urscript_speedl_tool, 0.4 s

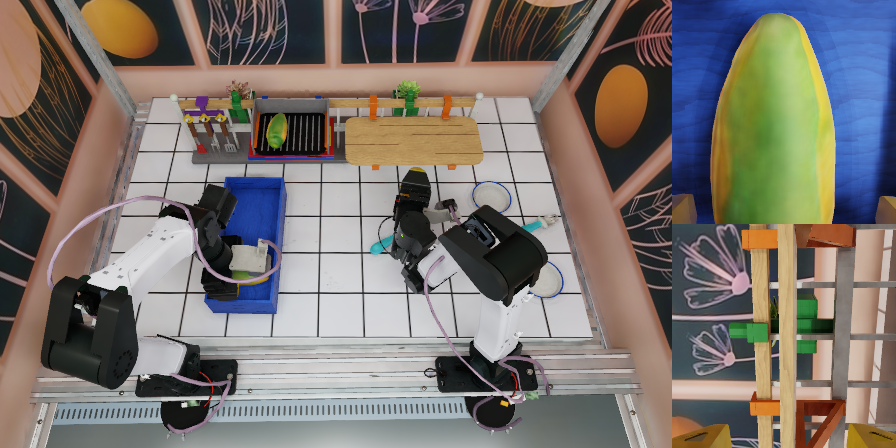R 170 801 558, 19 -4 98, 1 100 4, 44. L -219 881 361, 17 99 -1, 0 -1 -100, 64. Camera 945, 0 88 48, 100 0 0

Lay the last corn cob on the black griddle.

speedl(in_tool([0.000, 0.000, 0.000, 0.00, 0.00, 0.00]), a=5) # right
rq_move(135) # right
speedl(in_tool([0.000, 0.000, 0.000, 0.00, 0.00, -0.01]), a=5) # left
rq_move(78) # left
